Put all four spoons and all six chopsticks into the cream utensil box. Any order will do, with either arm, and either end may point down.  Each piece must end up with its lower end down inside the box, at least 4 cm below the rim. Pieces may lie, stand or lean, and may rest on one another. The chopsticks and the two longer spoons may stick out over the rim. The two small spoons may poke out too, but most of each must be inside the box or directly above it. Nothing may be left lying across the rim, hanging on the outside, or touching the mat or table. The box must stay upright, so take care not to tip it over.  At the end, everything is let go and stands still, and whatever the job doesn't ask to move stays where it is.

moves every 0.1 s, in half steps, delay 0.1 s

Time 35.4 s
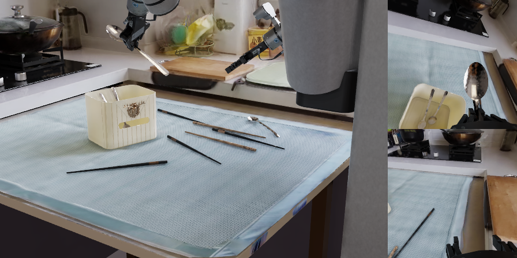C519 R527593682424559527533499594063e611553611 L456564611480576562564462567010e480519511

L468502539510512515492
L474522533510512515492
L471540539511516519492
L478540525508508512492
L495544513508508512492e527542494
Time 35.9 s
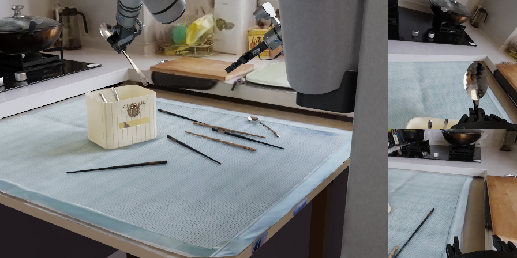C519 R527593682424559527533499594063e611553611 L446569622477566572578469554010e483525511

L500560507510512518492
L500574500510510515492
L505570494510508515492
L510564490509506513492
L512558489507506510492
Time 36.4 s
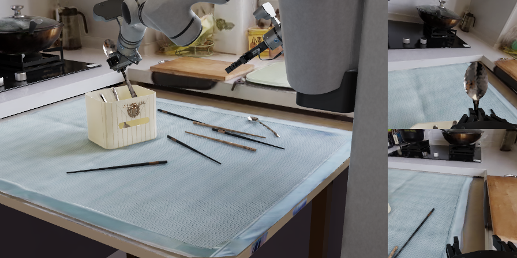C519 R527593682424559527533499594063e611553611 L447585622475556579588479543010e490534508

L509544492506504508492
L507526495
L507522495
L507520495
L507524493
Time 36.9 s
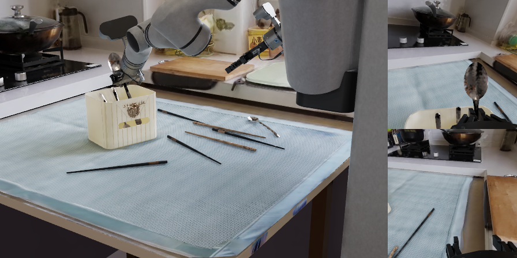C519 R527593682424559527533499594063e611553611 L448592620474553581589481541010e494538506

L507518495
L505514497
L503514498
L505514497
L505514497
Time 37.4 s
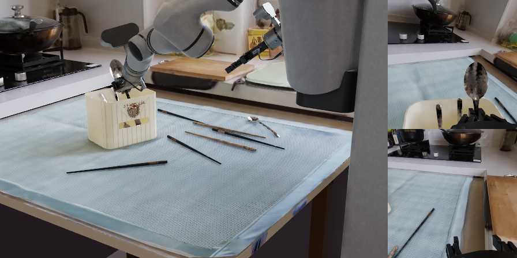C519 R527593682424559527533499594063e611553611 L449596619474553581589481541010e495539506

L504510499
L503504501502500499516
L503500501502500499516
L502500499500500500513
hold
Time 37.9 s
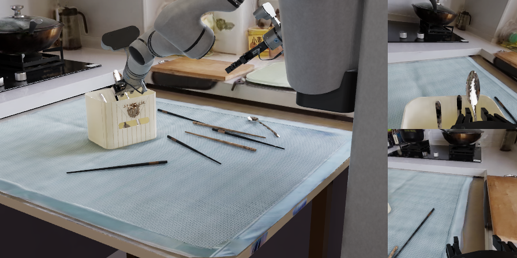C519 R527593682424559527533499594063e611553611 L450597619474552581589481541024e495539505

hold
hold
hold
hold
hold
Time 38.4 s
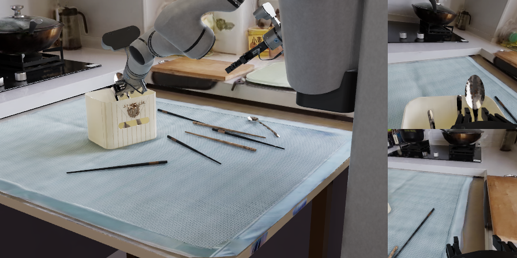C519 R527593682424559527533499594063e611553611 L450597619474552581589481541024e495539505

hold
hold
R506498481492504496460 L503478483496498498500
R514496461486506490460 L507456464492496496500
R516498453484506487469e523496501 L498454443487496502500
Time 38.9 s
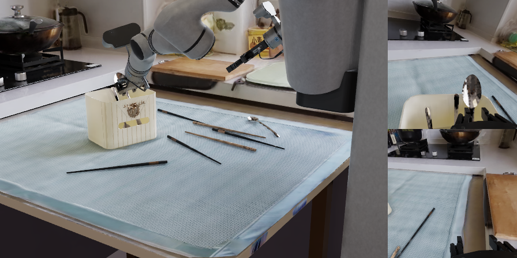C519 R528593679426562526535502594041e611553611 L451594617475554580588479542024e495539503

R518502456482506488489e528494512 L498466433486496500500
R524502464485506486500 L497470432486496497500
R516504477490506490500 L495478455491496497500
R507502475489504491500e518492522 L496486452489494498500
R510502469485508489500e522490531 L499486438485494496500
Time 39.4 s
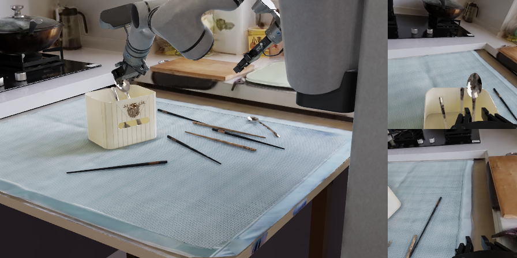C519 R531593670434572521542512590021e614553612 L452586603473563573586482547024e494537493

R518500470485506486500 L492484425483494497500
R514502481490504490500 L492490450489496498500
R508500480490506490500 L495496450488494496500
R511502473487510487500e502490530 L496496437485492493500
R509502467485508486500e502488538 L492496425484492494500
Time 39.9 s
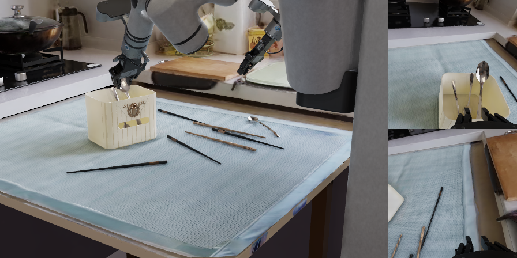C519 R534593663442580516550519584021e615551617 L451584588473573563583485553024e492532486

R510502483493504490500 L495498450489496498500e500492483
R509502484492504491500 L495500450489496498500e501494487
R512504475487510487500 L497504439487492495500
R511504473485510486500 L492506425481490494500
R505502482493506490500e493492525 L493502451488494496500
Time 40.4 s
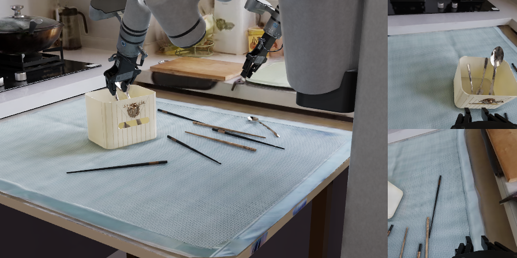C519 R537594656452587510559523578021e613550623 L450584572472581551579489560024e491528481

R506504481492506488500e494490526 L493502454491496497500
R511504478488508486500 L494506441488494496500
R511506470487510485500 L489510425483492497500
R505504479492506491500 L494506453491496497500
R505506479492506491500 L494508453491496497500
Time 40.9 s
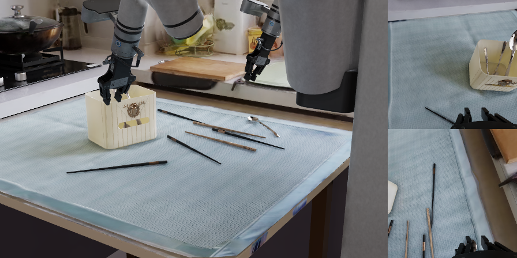C519 R539595651463593505567523570021e608548628 L449586557473588540576494565024e490524476

R509510474488512486500e485492520 L492512440488494496500
R510512469489512484500e481488525 L489514425485492496500
R508506483492506488500 L493510451492494498500
R511512478490510485500 L493510454493496497500e513502484
R515520465485518479500 L492514442493496497500
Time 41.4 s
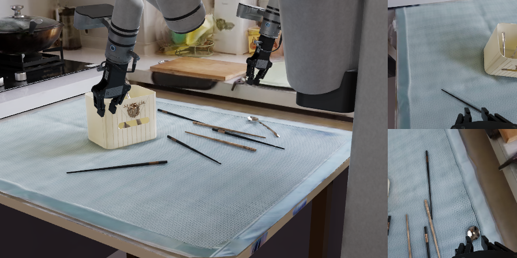C519 R542598644475597499578521560021e603547632 L447589543474592530573499568024e492521471

R508514473490510485500e484490516 L495512457496494498500
R505518472491510484500e486488519 L497504485
R514528471490516478500 L497498502
R516542463486518473500
R513548462486518473500
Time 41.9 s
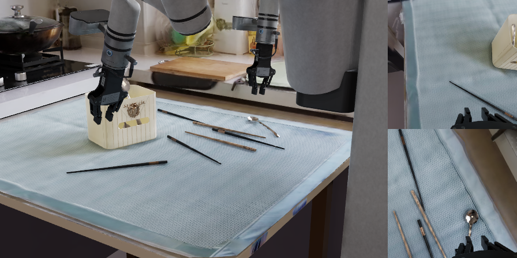C519 R545606636493599490588511545021e597546634 L446591537474593527572500570024e494521469

R505530475491510484500e484492511
R500526486495508489500e492488517
R504530495496508488500
R504532492496508488500
R499522491498506494500
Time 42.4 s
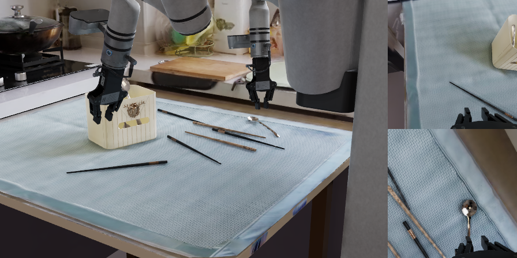C519 R547613632505599485593502537021e592545635 L446591537474593527571500570024e494521469

R498518494
R499518496e505494511
R502518499e507494514
R502514503
R503512501
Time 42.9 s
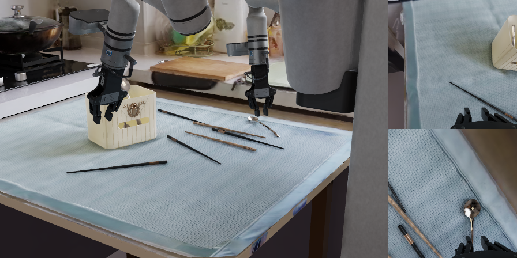C519 R547618631506599484594500535021e592544635 L446591537474593527571500570024e494521469

R502514499
R502514499
R502510499
R502504499
hold
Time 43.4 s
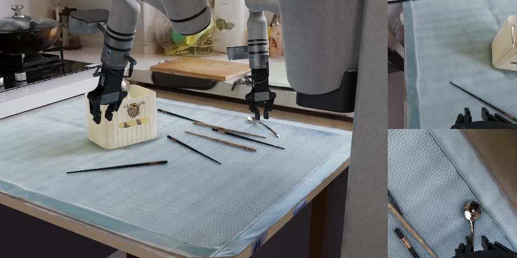C519 R547620631506599484594500535021e593545635 L446591537474593527571500570024e494521469

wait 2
R501508497
R501512497499496498500
R501512497
R496512498
R496514498
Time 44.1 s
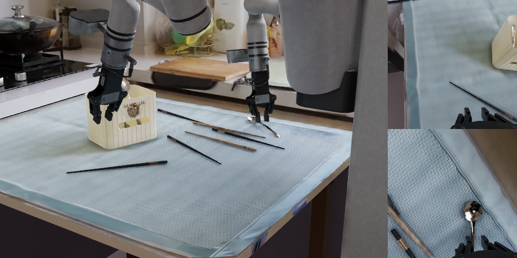C519 R547623630507598484593500537021e592545634 L446591537474593527571500570024e494521469

R497514499
R500510500
R500506500e504494509
R500504500e505494511
R499504503
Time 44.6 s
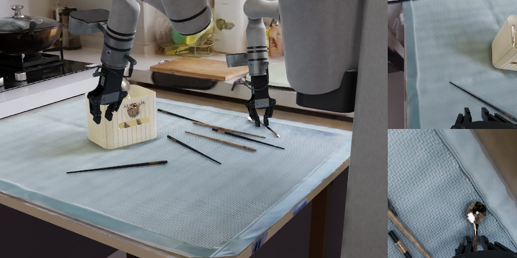C519 R547625630507598484593500537021e592545634 L446591537474593527571500570024e494521469

R498504501
R500504500
R500500500
hold
R500498500
hold
R500502500500500500489
R501504502500500500489
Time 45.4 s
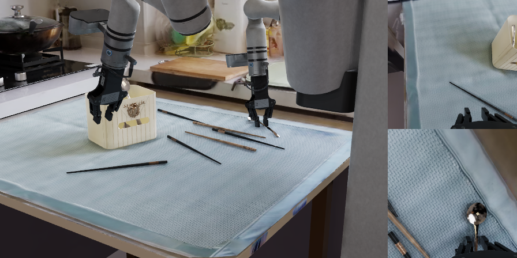C519 R547626630507598484593500537017e593544635 L446591537474593527571500570024e494521469

R500504500500500500483
R500504500500500500489
R502504499500500500495
R502502499500500500495
R500488500500500500495
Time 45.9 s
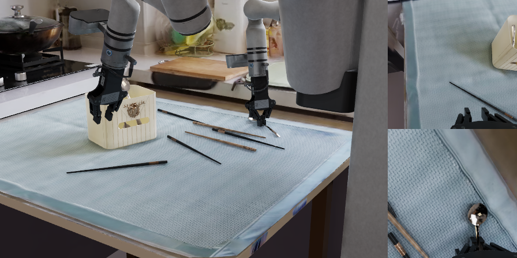C519 R547626630507598484593500537006e593544635 L446591537474593527571500570024e494521469

R500472500
R501448502
R499432503
R499456503
R498486504
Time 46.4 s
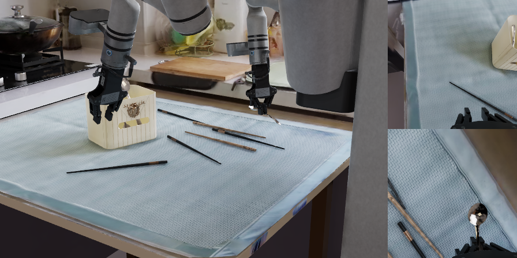C519 R547616630507598484593500537006e592543637 L446591537474593527571500570024e494521469

hold
hold
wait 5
R481480496
R461462493
R430444490501496504495
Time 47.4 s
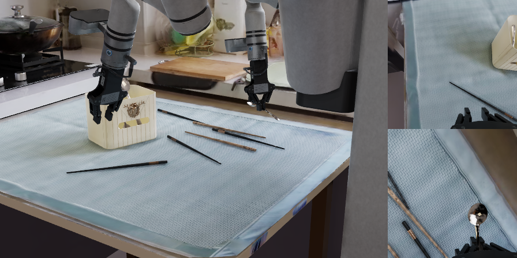C519 R545613630507598484593500536006e589541638 L446591537474593527571500570024e494521469

R415434486502496506495
R403430486505490514495
R402434488508486519495
R401438490510486525495e454462510
R401438493511484526495e461462510
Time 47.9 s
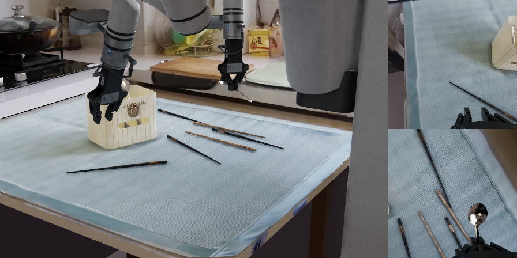C519 R523597627497599488590508543006e573534639 L446591537474593527571500570024e494521469

R415448496511484524495
R426458495512486521495
R434464497511488519495
R457478498508492512495
R457478498509492513495
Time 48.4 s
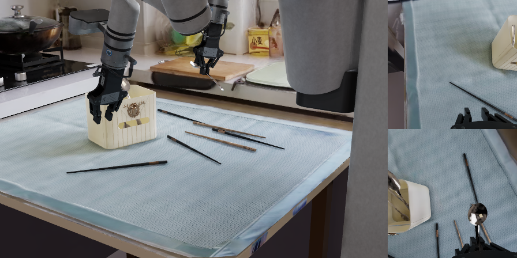C519 R503585626479598495582520554006e565527640 L446591537474593527571500570024e494521469

R444474497511490516495
R431466492514486520495
R457480493508490512495
R457482493508492512495
R443478495513490515495
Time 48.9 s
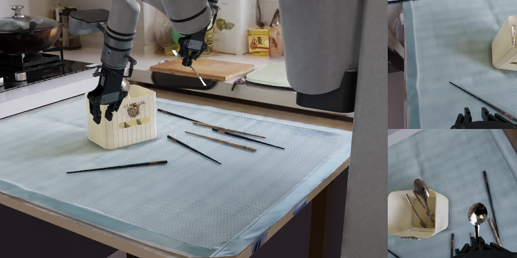C519 R491579626468595501575525561006e562524638 L446591537474593527571500570024e494521469

R431472492514488520495
R433474490515488519495
R431476492515488519495
R428476487515488519495
R429482488517490518495
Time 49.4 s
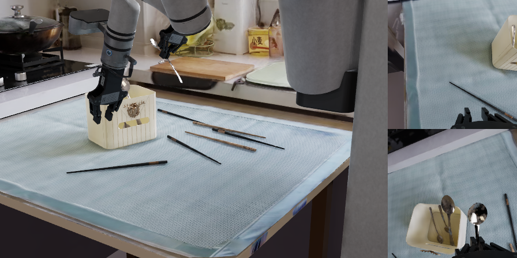C519 R474573624452588509565528571006e557522635 L446591537474593527571500570024e494521469

R427486485517488518495
R427488485517488518495
R454492490511492512495
R455502485511492509495
R440510483515492511495
